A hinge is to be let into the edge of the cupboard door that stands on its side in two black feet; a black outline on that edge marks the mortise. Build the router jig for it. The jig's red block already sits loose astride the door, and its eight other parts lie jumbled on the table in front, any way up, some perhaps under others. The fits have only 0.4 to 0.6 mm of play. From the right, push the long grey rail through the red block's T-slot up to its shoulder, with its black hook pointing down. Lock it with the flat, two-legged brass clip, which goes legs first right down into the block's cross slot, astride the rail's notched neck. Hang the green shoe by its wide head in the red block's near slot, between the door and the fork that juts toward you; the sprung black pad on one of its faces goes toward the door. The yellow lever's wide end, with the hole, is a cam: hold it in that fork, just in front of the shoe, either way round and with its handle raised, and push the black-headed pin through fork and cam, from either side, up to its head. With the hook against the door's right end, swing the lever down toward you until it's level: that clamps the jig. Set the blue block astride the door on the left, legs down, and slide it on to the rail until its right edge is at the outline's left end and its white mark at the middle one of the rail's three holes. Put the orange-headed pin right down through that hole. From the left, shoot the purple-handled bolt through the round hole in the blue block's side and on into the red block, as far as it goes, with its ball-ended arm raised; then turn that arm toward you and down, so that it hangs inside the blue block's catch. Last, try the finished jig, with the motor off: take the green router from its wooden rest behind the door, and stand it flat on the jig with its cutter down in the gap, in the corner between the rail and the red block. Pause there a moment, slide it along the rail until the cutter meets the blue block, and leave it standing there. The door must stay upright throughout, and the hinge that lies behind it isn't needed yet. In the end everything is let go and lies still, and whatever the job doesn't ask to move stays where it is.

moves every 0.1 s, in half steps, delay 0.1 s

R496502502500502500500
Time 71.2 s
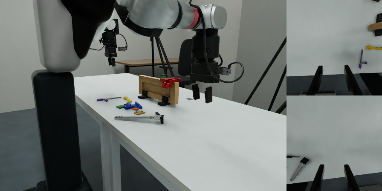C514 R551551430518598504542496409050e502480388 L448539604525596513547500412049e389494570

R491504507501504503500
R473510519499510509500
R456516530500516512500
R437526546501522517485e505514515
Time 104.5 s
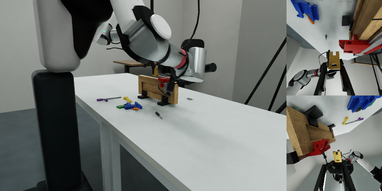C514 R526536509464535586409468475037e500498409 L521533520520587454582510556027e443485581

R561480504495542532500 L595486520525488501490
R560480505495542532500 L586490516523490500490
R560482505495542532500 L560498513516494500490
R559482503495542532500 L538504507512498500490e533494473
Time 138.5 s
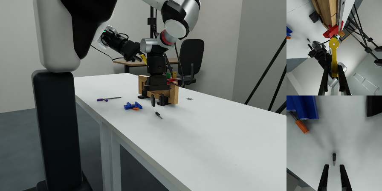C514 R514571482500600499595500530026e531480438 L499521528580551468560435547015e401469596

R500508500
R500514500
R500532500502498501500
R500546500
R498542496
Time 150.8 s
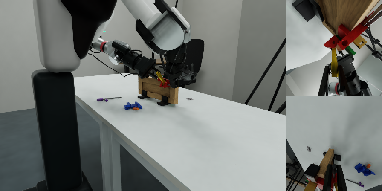C514 R537554504516596521424526440011e515493419 L518542512581549468559435548015e419493581

R502498497
R501500498
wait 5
R500500500
R499498502498502499490
R496498507497502498490
R494498510
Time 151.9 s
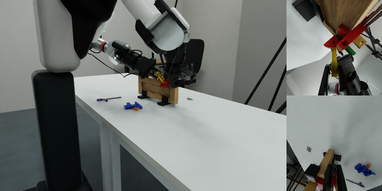C514 R537554504517597519424525440011e515493419 L518542512581549468559435548015e419493581

R493500512
R495500509
R496500507
R493500508
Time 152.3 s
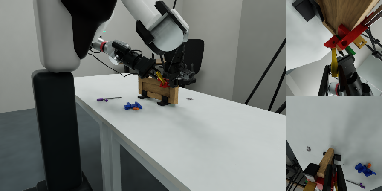C514 R536554505518597519424525440011e515494421 L518542512581549468559435548015e419493581

R494500506
R496498507
R496498507
R497498505
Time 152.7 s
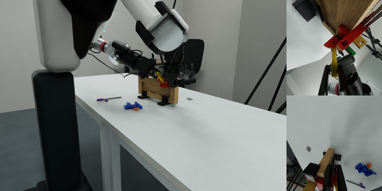C514 R536554506517597519424525440011e515494421 L518542512581549468559435548015e419493581

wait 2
R498500503
R497500505
R490498513
R486498520
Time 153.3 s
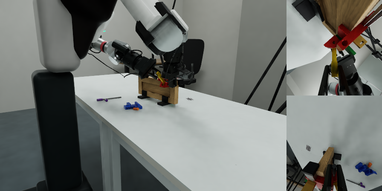C514 R535554507517597519424525440011e515494422 L518542512581549468559435548015e419493581

R487498518
R489500514
R495500509
R497500505
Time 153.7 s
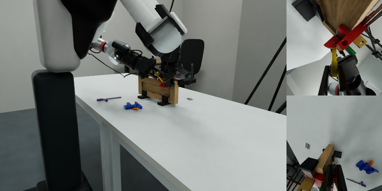C514 R533554510517597519424525440011e515495424 L518542512581549468559435548015e419493581

hold
hold
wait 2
R499498502500498500514
R499498502500498500509
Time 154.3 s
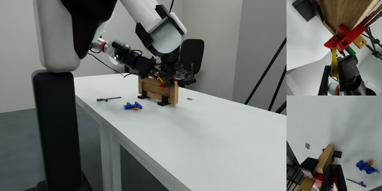C514 R532554510517597519424525440012e515495425 L518542512581549468559435548015e419493581

R500500500500500500506
R502502497
R502502497
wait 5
R499498497 L498502499503500495490
R499494497 L498504499505500491490
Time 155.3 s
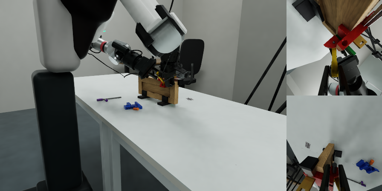C514 R532554510517597519424525440020e515495425 L518542512582549468558433547015e417494579

R497478493498498499500 L493510496513500482490
R496464491498496499500 L490514494523500474490
R501458479498484499500 L490518494524498472490
R503458467498474499500 L490520494523498469490
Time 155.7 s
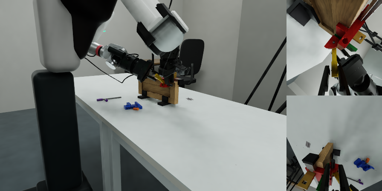C514 R531548507516597519428524435020e517492422 L516545510589538474546418535015e409500569

R513472452495462497511 L491520495524498468490
R515486444493454496511 L491520495523496469490
R520494440490452497506 L493520496521496473490
R519496437490450497500 L495518497518498474490
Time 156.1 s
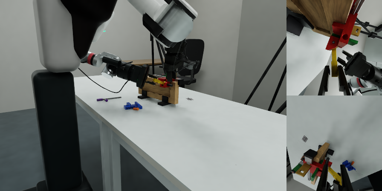C514 R533545496512598518454521414030e522485415 L514549509596521480524405519015e400507550

R521494438492450498500 L497516498515498479490
R521496438492450498500 L498514499512498484490e506506459
R521498438490450497500e509470477 L498512499512500484490e511504474
R520496440490450497500e507474481 L498512499512500484490
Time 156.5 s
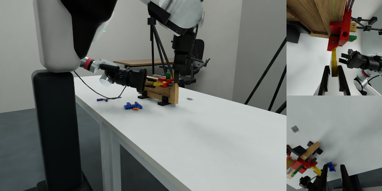C514 R537544483507599516492516402030e525476409 L514551509598508481510401507015e400509538

R518496439492450498500 L500512500512500484490
R519498437492448498500 L501512498512500484490
R517498436490450497500 L500510500509500489490
R517498436490450497500 L502506501504498493490e511502509
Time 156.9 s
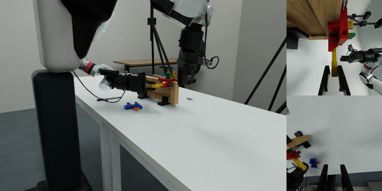C514 R541543470504599512530510405030e526470405 L514554508598499482499400499015e403509534

R518498439490450497500 Le506502517
R516498438489450498500
R513498447491458499500
R511498458494468499500
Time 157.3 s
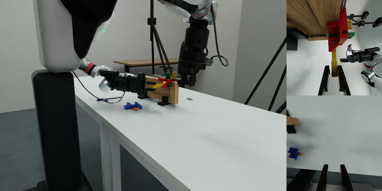C514 R545543458503600507563503422030e527465402 L514554508598497482497400498015e404510535

R507500474497480498500
R501500487498490499500
Le501500514
Le501500514
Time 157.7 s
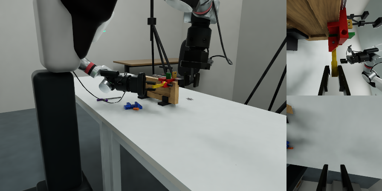C514 R545543454503600505570501428030e527463400 L514554508598497482497400498015e404510535

hold
hold
hold
hold
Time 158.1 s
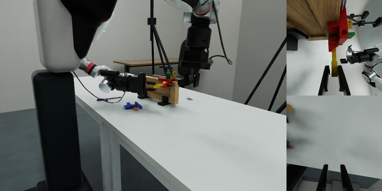C514 R545543454503600505570501429030e527463400 L514554508598498482497400498015e404510536

L498500499500500500514
L498500499500500500509
L500500500500500500506
hold
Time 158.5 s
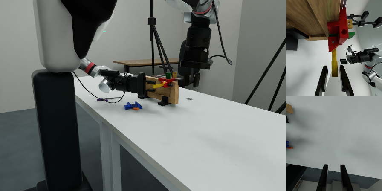C514 R545543454503600505570502429030e527463400 L514554508598497482497400498024e404509537

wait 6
L496500500
L492500502
L475500506498502503500
L460500509495502504500
R495502504 L453498516487504511500
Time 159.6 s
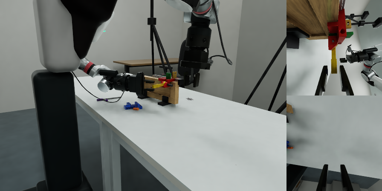C514 R545543454503600505570502429030e527463400 L510554510598499482499400499024e400508540

R493504508503496499500 L454492519477506519500e456480558
R474510524508486498500 L464486525468508525520e467476583
R455516536514478497500 L471484525463510531520
R433526553518470497500 L479480527462512533512
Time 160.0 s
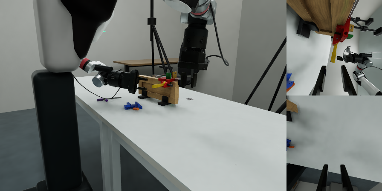C514 R540544459504599511576504436030e526465400 L502551514596512476518404523043e394504553

R421532562521464496500 L482478526460512532500
R412532569524460496500 L484478527460512532500
R412532569524460496500 L482478526460512532500
R411532570524460496500 L484478527460512532500
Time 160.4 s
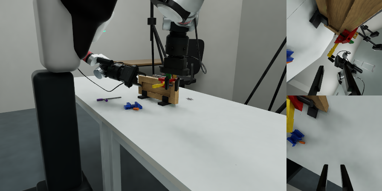C514 R524551472503596528592509461030e522472400 L498547520589526462543424549044e396496571

R409532569524460496500 L484478527459512534500
R411532568524460496500 L484478527460512532500
R411530568524462496500e463558520 L484478527460512532500
R412530569525462497500e461558523 L483480529459512534500
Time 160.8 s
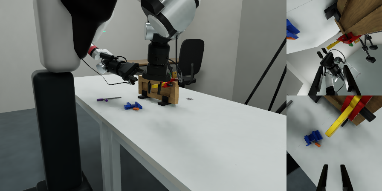C514 R506558487496590544599509491030e517482404 L494542525578532445563457564044e402487584

R409532569525462497500 L483478529460512532500
R414534565522462495500 L483478529460512532500
R414532565521462496500 L484480530460512532500
R431524557518468497500 L484480530460512532500
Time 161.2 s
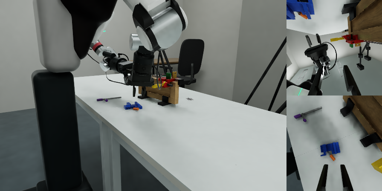C514 R488564501484581556598504522030e511492410 L490538531564530429575496566044e409481591

R444520546516474496500 L484478530459510534500
R468514530511486497500 L484478530459510534500
R482508515504494500500 L484480527459512534500
R496502507 L485480526460512532500
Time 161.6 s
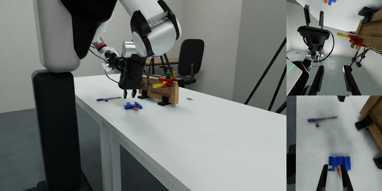C514 R480567507478577560594501534030e508496414 L486533537551520417576535555044e415479593

L485478526460510532500e537500501
L487482522466508526500e535498500
L489486519472508523500
L494490510482506515500
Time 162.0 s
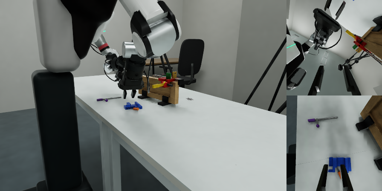C514 R480567507477576560594501534030e508496414 L483529542543507410568563537044e420479593

L497496505491502507500
hold
hold
hold
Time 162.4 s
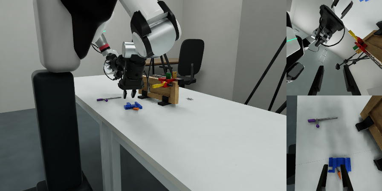C514 R480567507477576561594501534030e508496415 L483529543542505410566566535044e422479593

hold
R501508503
R500516504
R498530508499500497500
R496542511
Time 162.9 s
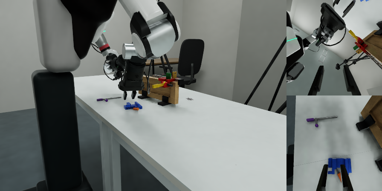C514 R480570509478577560594500534030e507497416 L483529543542505409566567534044e422479593

R494538510
R496530507
R497516505
R498508503
